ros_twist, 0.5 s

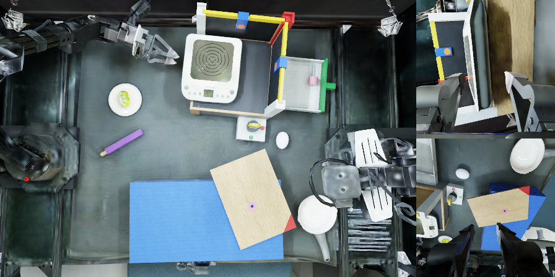R -33 -256 297, -5 31 -95, -99 -14 1, 32. L 275 84 108, -25 -94 -24, 10 23 -97, 49. Camera -4 5 848, 8 -2 -100, 0 -100 2

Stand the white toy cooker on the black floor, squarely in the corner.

right_twist: {linear: {x: 0.000, y: 0.000, z: 0.000}, angular: {x: 0.00, y: 0.00, z: 0.00}}
right_gripper: {position: 0.032}
left_twist: {linear: {x: -0.008, y: 0.006, z: 0.002}, angular: {x: 0.04, y: -0.51, z: -0.18}}
left_gripper: {position: 0.052}
